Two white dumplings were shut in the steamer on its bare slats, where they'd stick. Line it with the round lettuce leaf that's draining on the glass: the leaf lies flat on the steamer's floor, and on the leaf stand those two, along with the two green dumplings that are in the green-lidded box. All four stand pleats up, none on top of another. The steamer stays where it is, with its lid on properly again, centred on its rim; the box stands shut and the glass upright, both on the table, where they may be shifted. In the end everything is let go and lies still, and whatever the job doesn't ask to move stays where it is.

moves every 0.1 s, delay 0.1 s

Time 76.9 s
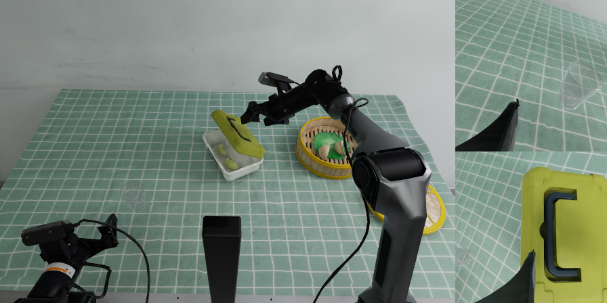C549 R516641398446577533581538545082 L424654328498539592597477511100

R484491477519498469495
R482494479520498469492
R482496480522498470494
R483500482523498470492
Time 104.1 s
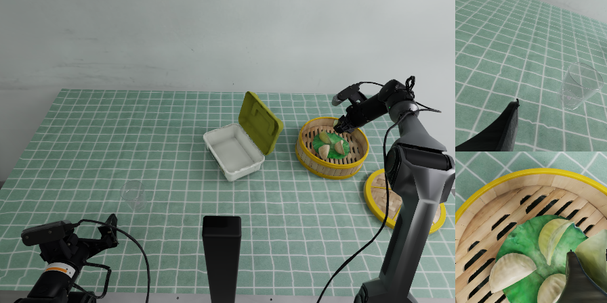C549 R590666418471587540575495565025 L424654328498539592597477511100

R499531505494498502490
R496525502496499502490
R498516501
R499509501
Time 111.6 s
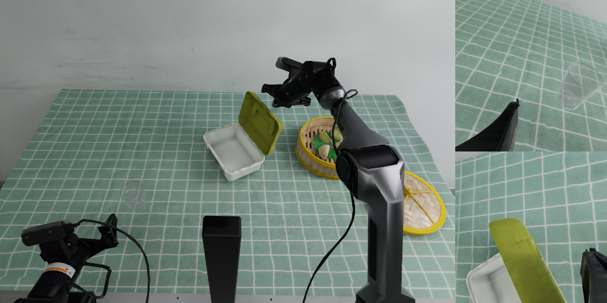C549 R535647423472581551594534498000 L424654328498539592597477511100

R487499493500502499500
R479493487502505496500
R469488479503509492500
R465481474505511489500
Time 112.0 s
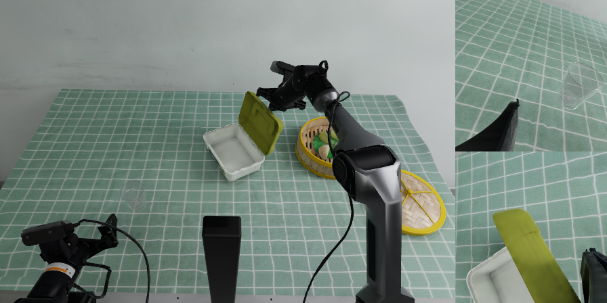C549 R528646419480582553596528493000 L424654328498539592597477511100

R461484471505510490500
R460489469504509491500
R460499469501506494500
R461506470500503496500
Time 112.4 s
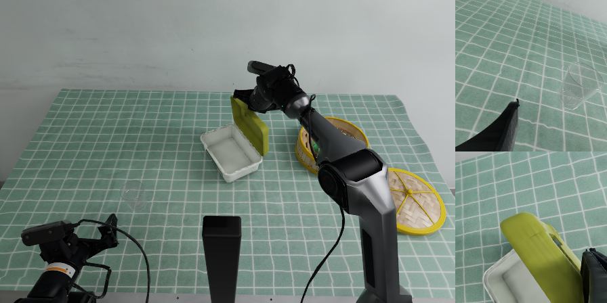C549 R514642411492580559597520486000 L424654328498539592597477511100

R462514472
R463521474
R465529478
R466536481
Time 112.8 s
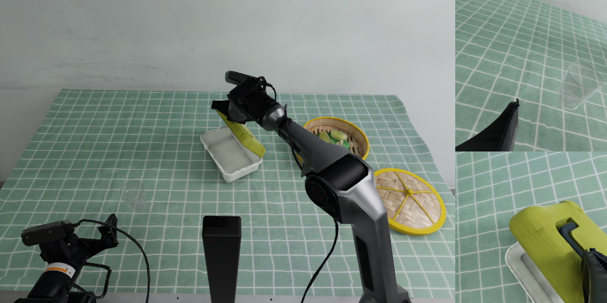C549 R503646404494580559597519485000 L424654328498539592597477511100

R471542484
R475545487
R483539491
R490532494
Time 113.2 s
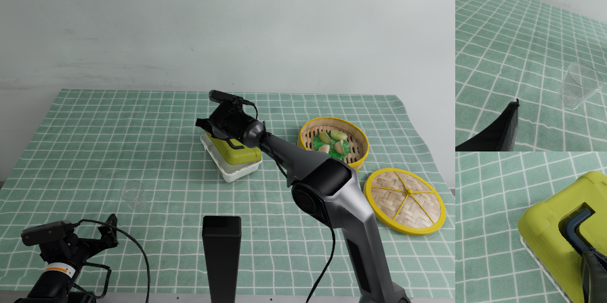C549 R493660400494581559597518485000 L424654328498539592597477511100

R496524497
R499520498
R500514499
R500509498
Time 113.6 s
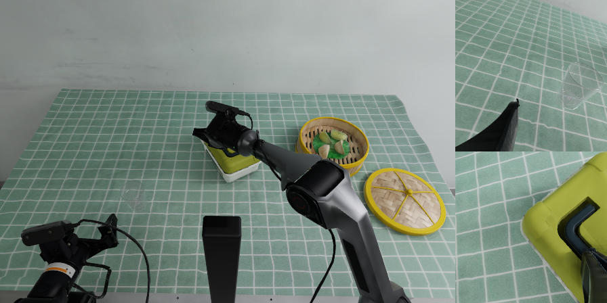C549 R493664400494581559597519485000 L424654328498539592597477511100

R501506498
R501505498
R501505498
R501505498
R501504498
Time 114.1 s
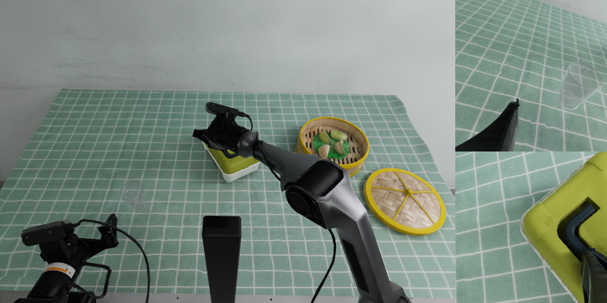C549 R493665400494580559597518485000 L424654328498539592597477511100

R501504498
R501504498
R501504498
R501503498
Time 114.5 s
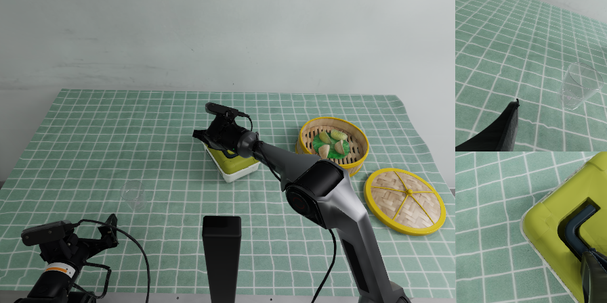C549 R493665400494580559597518486000 L424654328498539592597477511100

R501503498
R501503498
R501503499
R501503499
R501503499
R501503499
R501503499
R501502499
R501502499
R501502499
R500502499
R500502499
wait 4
R503489499
R505476498499501500500
R531470492498503500514
R554464487498505500507
R572461486499506500505
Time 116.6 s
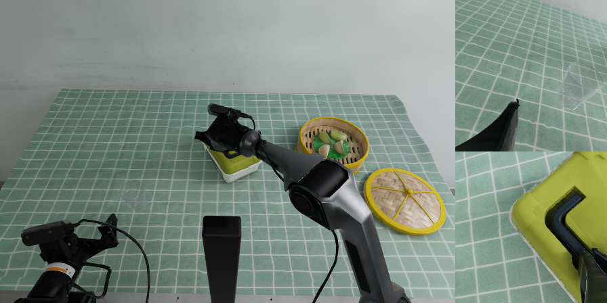C549 R503663392499585552597513480008 L424654328498539592597477511100

R579459490501507501500
R579461490502506502500
R577464489502506502500
R577468489503505502508
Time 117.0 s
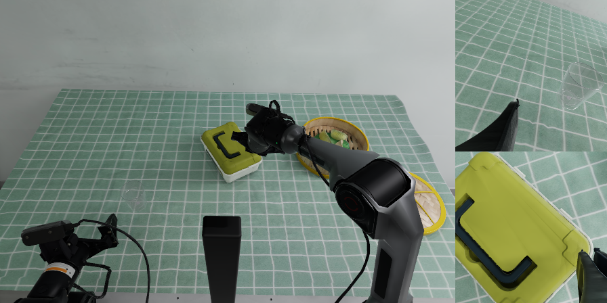C549 R528657386505588547595510471007 L424654328498539592597477511100

R578471489503505502508
R578475489503505501507
R578477489503505501500
R579481489503505500506
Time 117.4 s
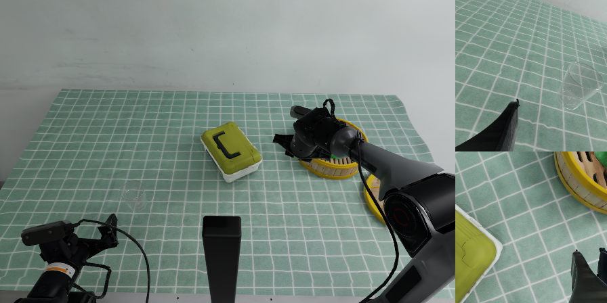C549 R558655376509591540592507462018 L424654328498539592597477511100

R580483489503505500500
R580486489503505499506
R580489489503505498500
R581492489504505498506
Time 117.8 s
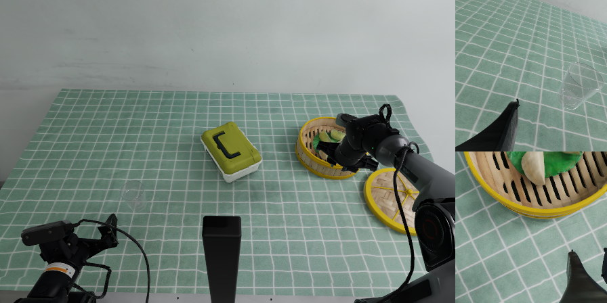C549 R581656369512593534589505454024 L424654328498539592597477511100

R582494489504505497500
R583496490504504496506
R583498490503504496500
R577501492503504495500
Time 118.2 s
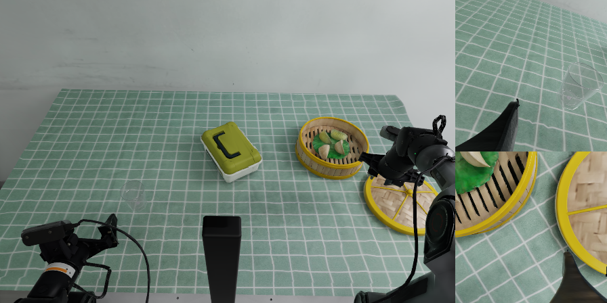C549 R607660361514594530585504448032 L424654328498539592597477511100

R571503493503503495500
R548495502505501494500
R529487509506500494500
R517483512507500494500
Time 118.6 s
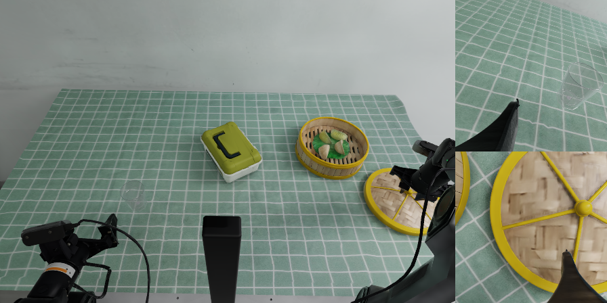C549 R622665355515595526583502444032 L424654328498539592597477511100

R512482513507499495500
R512482513506499495500
R512483513506499495500
R510486510505500496500
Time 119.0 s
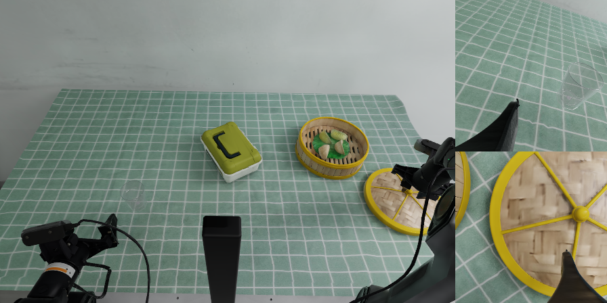C549 R623663357517594529583502445032 L424654328498539592597477511100

R507491505503500497500
R504494502
R502496500
R501497500
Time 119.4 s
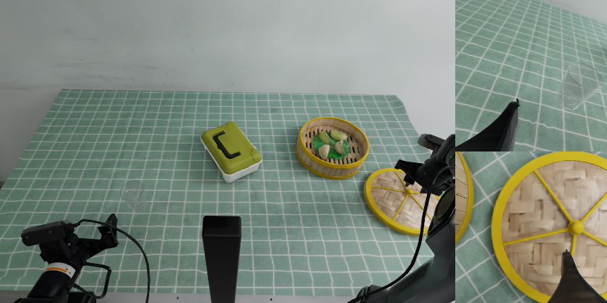C549 R624661359518593531583502445032 L424654328498539592597477511100

R501498499
hold
hold
hold
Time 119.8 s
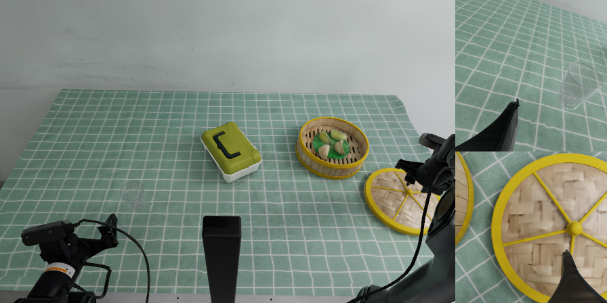C549 R625661359519593531583502445032 L424654328498539592597477511100

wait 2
R502509503
R505518506
R509528508
R510537508
R507535506
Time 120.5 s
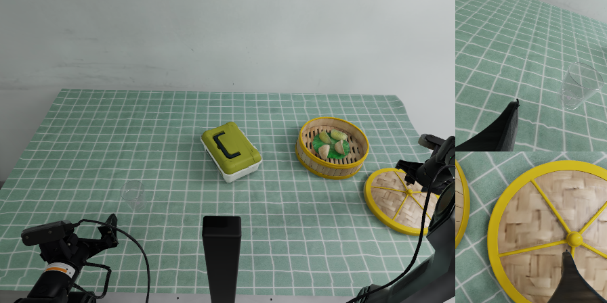C549 R628666361520592532584501445032 L424654328498539592597477511100

R504530505
R502524503
R500520502
R499515500
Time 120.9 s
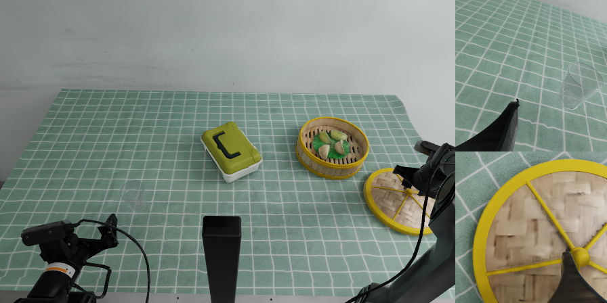C549 R630673363521592532584500445032 L424654328498539592597477511100

R497512499
R497509498
R497509498
R496509498
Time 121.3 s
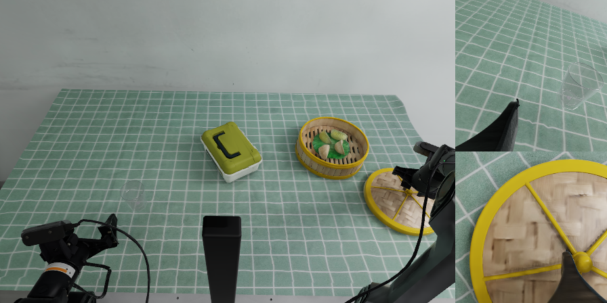C549 R630673364521592532584500445032 L424654328498539592597477511100

R497509497
R497507498499501501469
R498504499500501501469
R498502500500501501483
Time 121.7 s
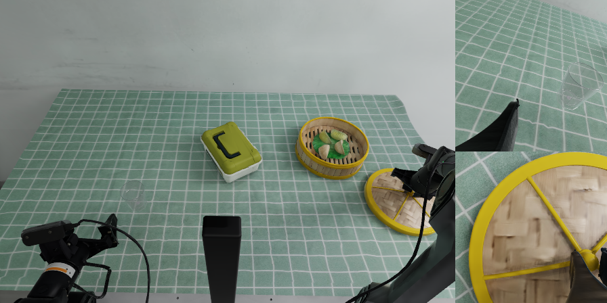C549 R630675363520593531584500445016 L424654328498539592597477511100

R499502500500501500485
R499492500500501500485
R499483500500501500485
R498476500
R499470500
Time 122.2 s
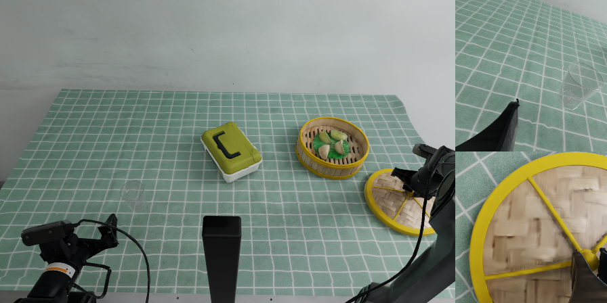C549 R629673362519594530583501444016 L424654328498539592597477511100

R501473503
R501480503
R501486503
R501488503
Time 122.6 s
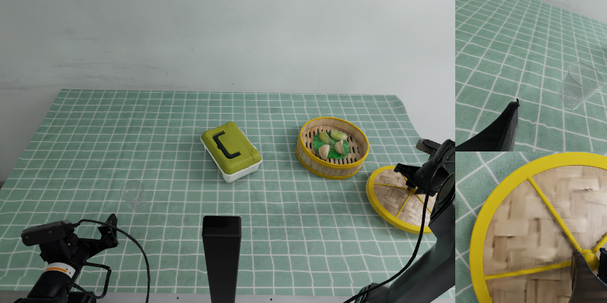C549 R629670362519594530583501444016 L424654328498539592597477511100

R502488503
R502488503
R502490503
R501494502
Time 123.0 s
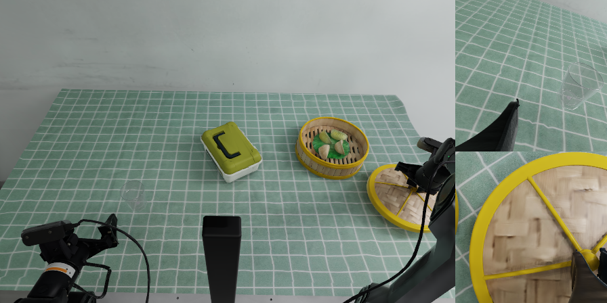C549 R629668363519593531583501444016 L424654328498539592597477511100

R500498500
R500500500
hold
hold
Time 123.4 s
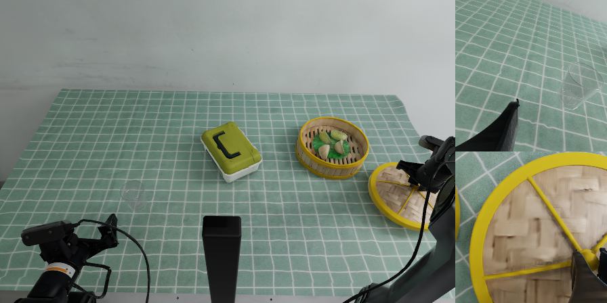C549 R630667363520593531583501444016 L424654328498539592597477511100

hold
R495485492500496500490
R491470485500492500490
R478457494500486499490
R469452506500483500490
R461460526501482500490
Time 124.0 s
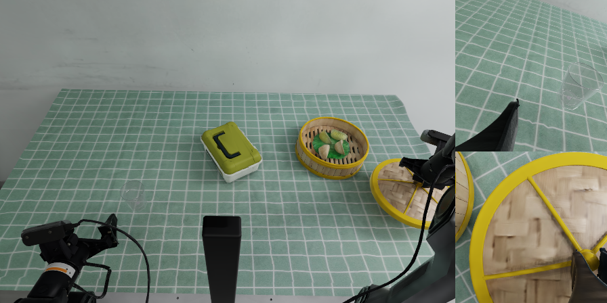C549 R625655361518593533589499454016 L424654328498539592597477511100

R455469540501482500490
R453482549500485500490
R454493553499487500490
R456503553498489501490
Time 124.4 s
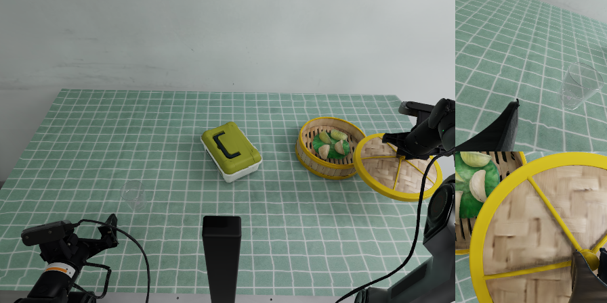C549 R610645377512592538596499472016 L424654328498539592597477511100

R457507553498490500490
R457511552498491500490
R456513552499491499490
R457516549499491499490
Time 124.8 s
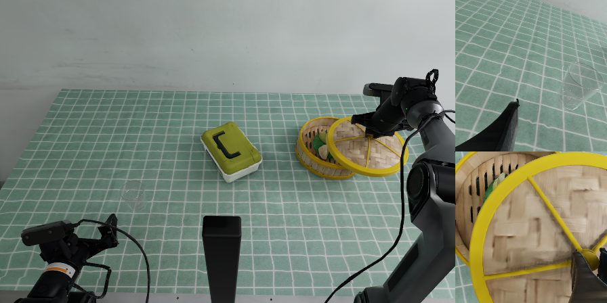C549 R593647398507592539599498486016 L424654328498539592597477511100

R458519546499491499490
R470523531499494500490
R483526518498497500490
R493519508
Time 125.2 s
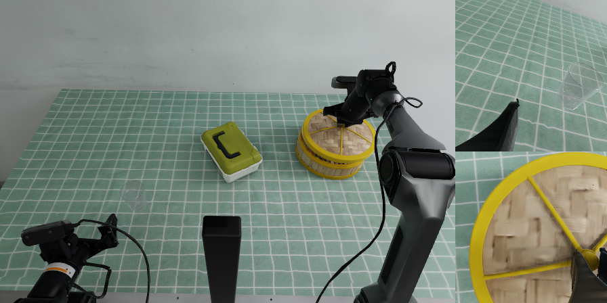C549 R583654407504593537600498493016 L424654328498539592597477511100

R501510506
R502503505
R501501504
R501501504
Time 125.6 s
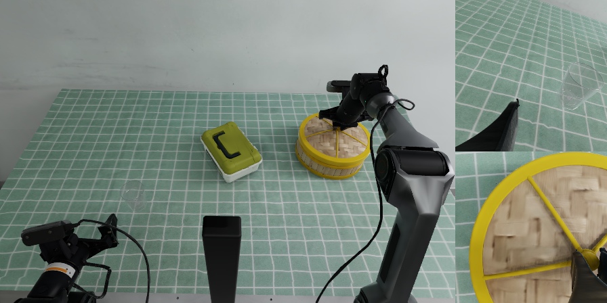C549 R583655408505593537600498493016 L424654328498539592597477511100

R501502504
R501502503
R501502502
hold
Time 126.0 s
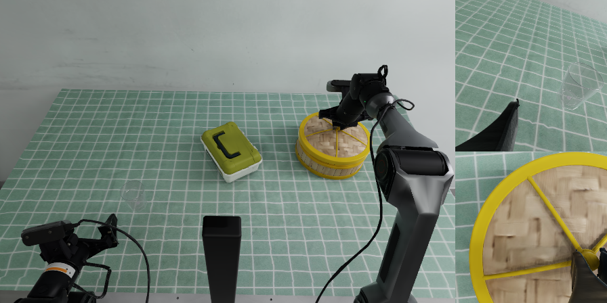C549 R583656408505593537600498493016 L424654328498539592597477511100

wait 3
R502502500
R504504501
R503505501
R503506500
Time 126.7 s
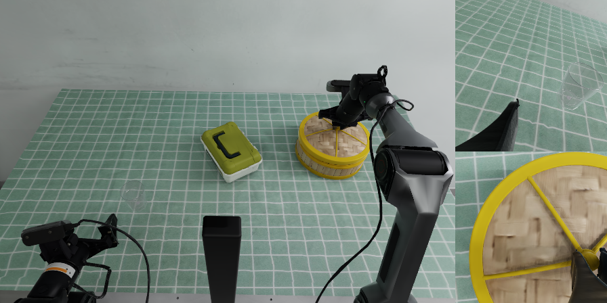C549 R583656409505592538600498493016 L424654328498539592597477511100

R502506499
R502506498
R502507497
R502508497
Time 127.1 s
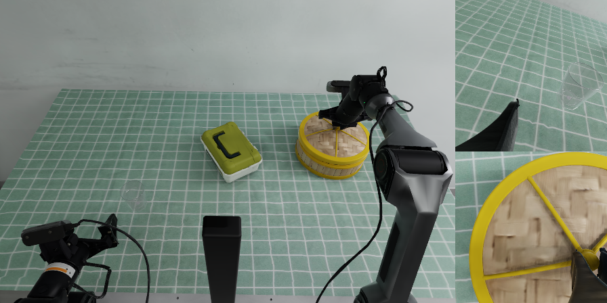C549 R583657410505592539600498493016 L424654328498539592597477511100

R502507497
R501505497
R501504497499500500519
R502504497499500500519
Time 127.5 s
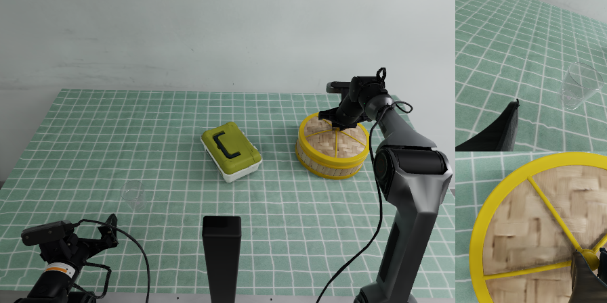C549 R583658410505592539600498493025 L424654328498539592597477511100

R501504497499500500515
R501504496
R500494493
R500483491500500501500
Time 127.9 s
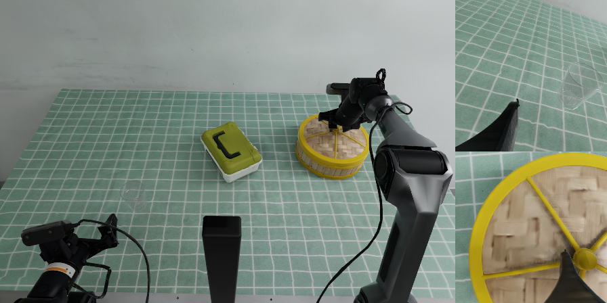C549 R584658409505592538600498493034 L424654328498539592597477511100

R499470487501500502500
R498462484501500503500
R497465484501500503500
R495470487501500503500
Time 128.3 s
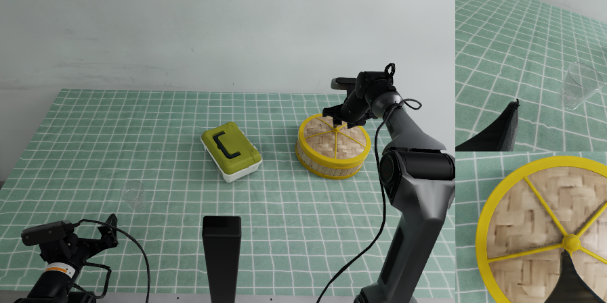C549 R584649405504592540600499492034 L424654328498539592597477511100

R496481492
R496489495
R497494497
R497496498
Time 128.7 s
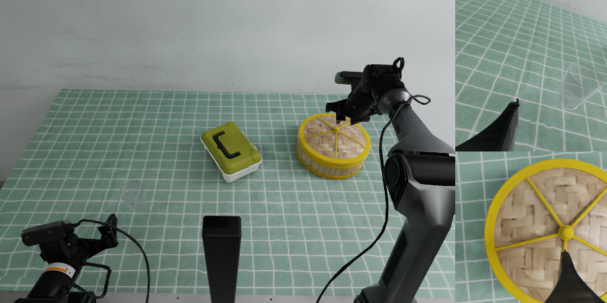C549 R584645403504591540600500492034 L424654328498539592597477511100

R497496498
R497496498
R498496499
R499497500
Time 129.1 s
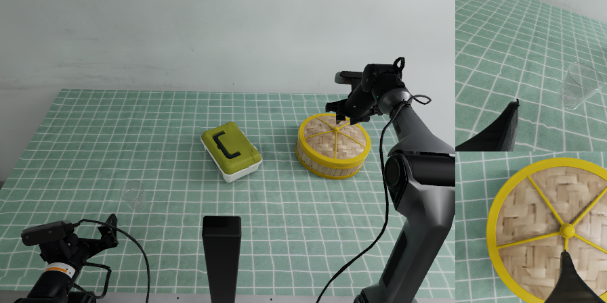C549 R583644403503592540600501492034 L424654328498539592597477511100

hold
hold
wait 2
R500489499503500500500
R500478497506500500500
